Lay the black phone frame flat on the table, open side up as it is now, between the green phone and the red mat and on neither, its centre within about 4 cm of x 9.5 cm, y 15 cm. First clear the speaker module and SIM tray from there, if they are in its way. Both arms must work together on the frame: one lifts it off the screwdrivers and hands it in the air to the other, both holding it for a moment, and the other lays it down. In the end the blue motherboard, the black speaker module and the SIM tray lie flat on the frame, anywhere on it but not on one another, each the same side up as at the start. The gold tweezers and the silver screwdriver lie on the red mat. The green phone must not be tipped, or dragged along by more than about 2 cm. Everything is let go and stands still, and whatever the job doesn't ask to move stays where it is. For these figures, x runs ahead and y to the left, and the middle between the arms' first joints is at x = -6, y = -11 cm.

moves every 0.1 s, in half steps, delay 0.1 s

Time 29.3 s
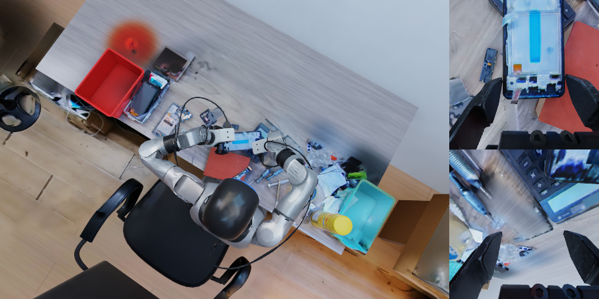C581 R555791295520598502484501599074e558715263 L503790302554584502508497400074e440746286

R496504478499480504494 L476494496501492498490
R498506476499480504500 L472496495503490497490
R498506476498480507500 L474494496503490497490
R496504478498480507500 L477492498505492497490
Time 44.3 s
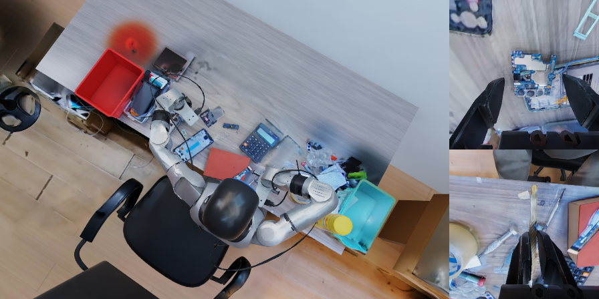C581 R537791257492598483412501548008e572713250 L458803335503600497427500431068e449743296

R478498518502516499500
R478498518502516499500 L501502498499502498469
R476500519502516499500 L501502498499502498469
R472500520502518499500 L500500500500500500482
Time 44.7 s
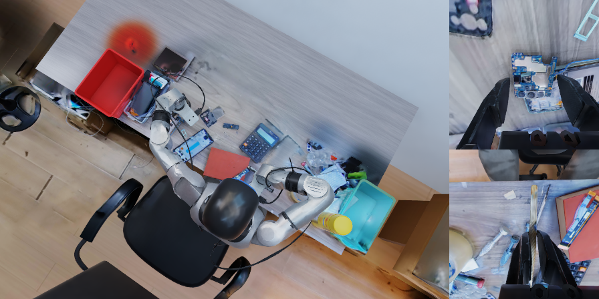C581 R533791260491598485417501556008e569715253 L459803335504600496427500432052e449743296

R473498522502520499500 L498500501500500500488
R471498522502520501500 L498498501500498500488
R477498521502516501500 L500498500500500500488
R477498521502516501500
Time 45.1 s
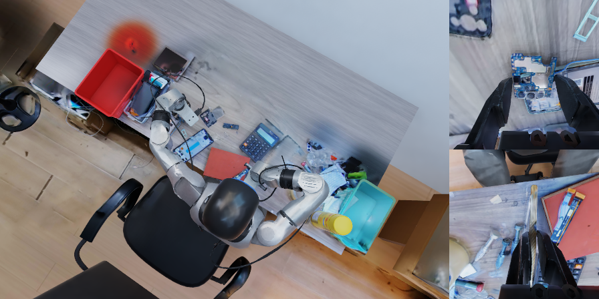C581 R528791263490598486423502564008e566716257 L459803335504600496427500432049e450743296

R475498521504518499500
R471498522502520499500
R471498524502520499500
R472498526504520501500
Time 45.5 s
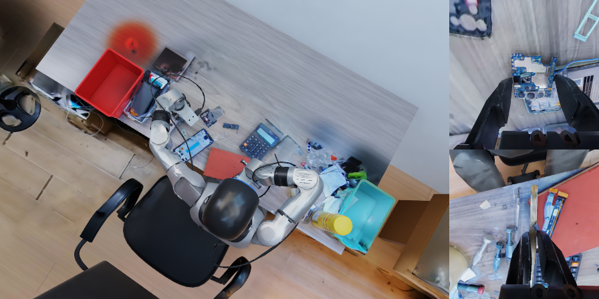C581 R523791266490599487430503572008e562718260 L459803335504600496427500432049e449743296

R477496523504516501500
R477496523504516501500
R473496524502518501500
R469498525502518501500
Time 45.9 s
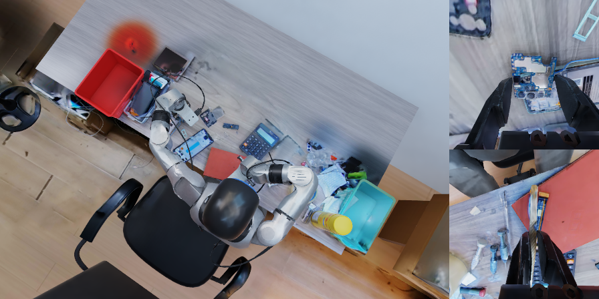C581 R519791268490599488436502577008e559719262 L459803335504600496427500432049e449743296

R469496525502520501500
R470496527504520501500
R475496523504518501500
R475496523504516501500 L501496502
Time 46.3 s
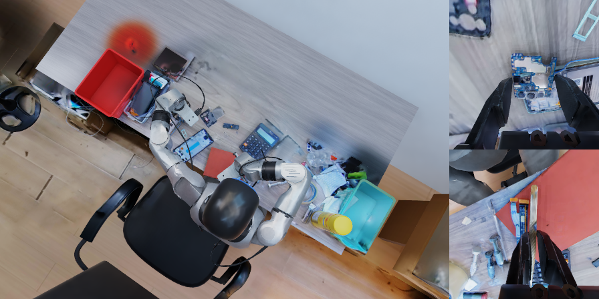C581 R514791271489599490444503583008e555721265 L459803335504600496427500432049e449743296

R473494524502518501500 L501492502
R470494527502520501500 L501488502
R470496527503520503500 L502486501
R470496527503518503500 L504488501
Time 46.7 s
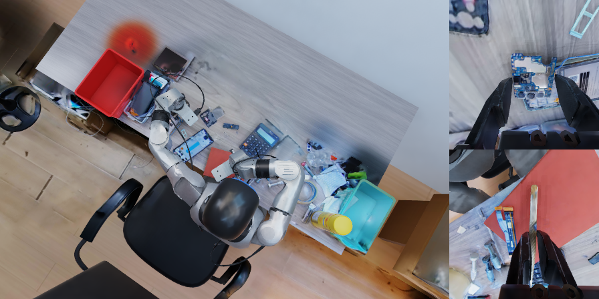C581 R509792275489599491454503589008e550723267 L458802335502600496427499432049e449742296

R475494523504516501500 L506490500
R477496523504516501500 L506490500
R479498522502514501500 L506490500
R479498522503514503500 L506492500
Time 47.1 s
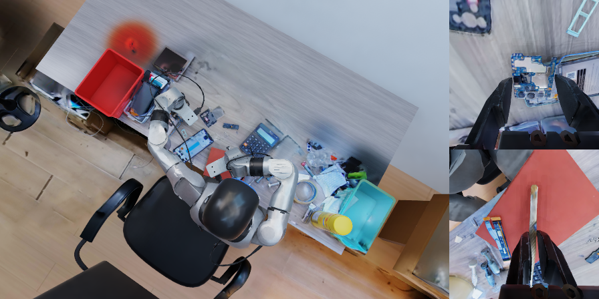C581 R506792277489599493460502592008e546725268 L458800335502600496426499432049e448741295

R480500520503512503500 L504492501
R482498517502512501500 L504492501
R484498517502510501500 L504492501
R485498514502510501500 L506492500
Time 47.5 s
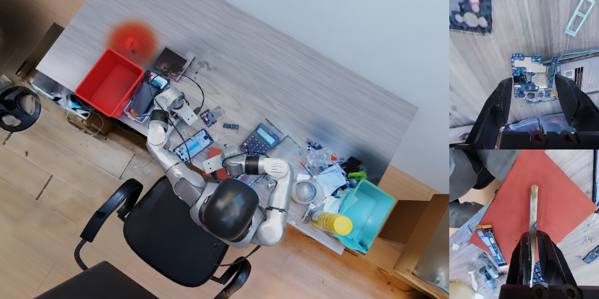C581 R503793279489599494466502594008e543726269 L458799335502600496427499432049e448741295

R485498514503508503500 L506494500
R485498512503508503500 L506494500
R487498514503508503500 L506494500e499488502
R490500511502506501500 L504496501e499488502
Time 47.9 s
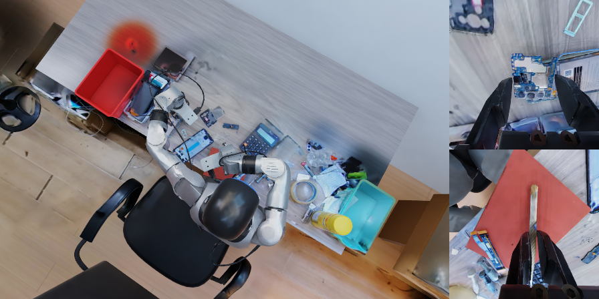C581 R500793280489599495470502596008e540727269 L458798335502600497426499432049e448740295

R492502510
R492506508503504503500 L505504497
R494508508 L504500501
R494508508 L504498501
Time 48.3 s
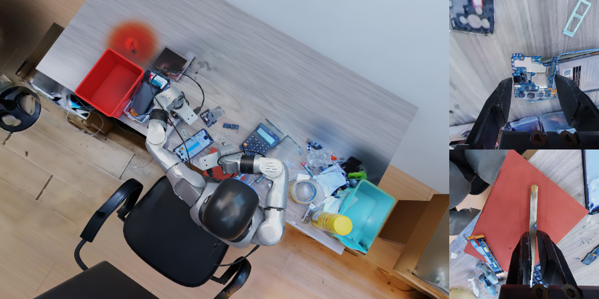C581 R500794281489599495472502596008e539728269 L458798335502600496426499432049e447739295

R494506510502504501500
R494506510
R494508510
R496504507
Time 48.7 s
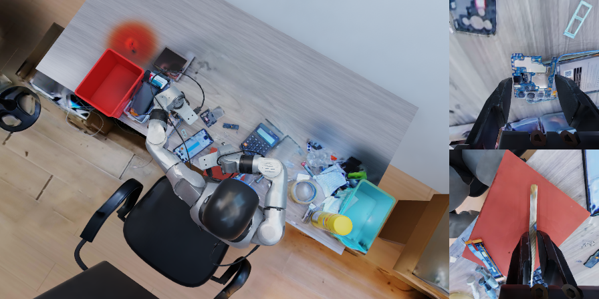C581 R499796281488599494474502597008e538729269 L458798335503600496427500432049e447739295

R496502507
R496500507
R496500507
R496498507
R496498507
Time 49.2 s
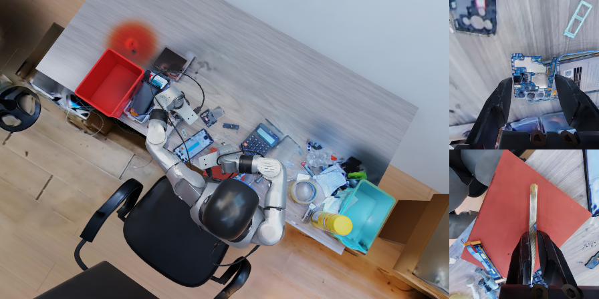C581 R499796281489599495474502597008e538730269 L458798335503600496427500432049e447739295

R498498507
R499498504
hold
hold
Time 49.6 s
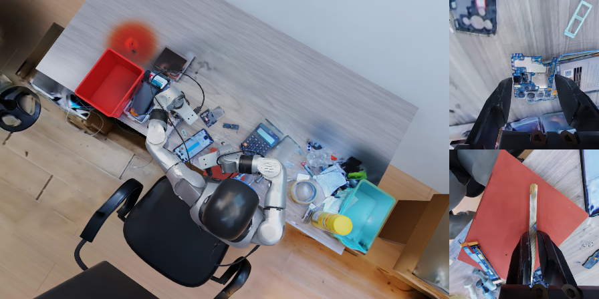C581 R499796282488599496474501597008e538730269 L458798335503600496427500432049e447739295

hold
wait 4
Le500528494
Le508556490
L496496507
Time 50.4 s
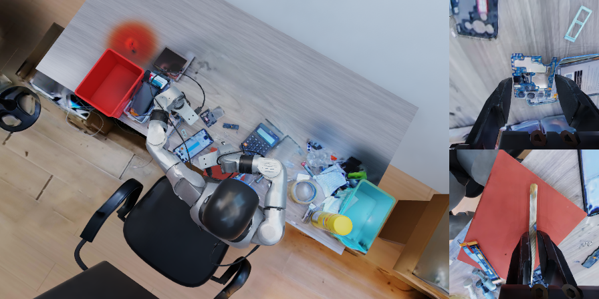C581 R499796282488599496474501597008e538730269 L459799334504600495427500432049e448741295

L491488513507496502490
L486504493498498507490
L492522479491502506490
L493518483491502504490
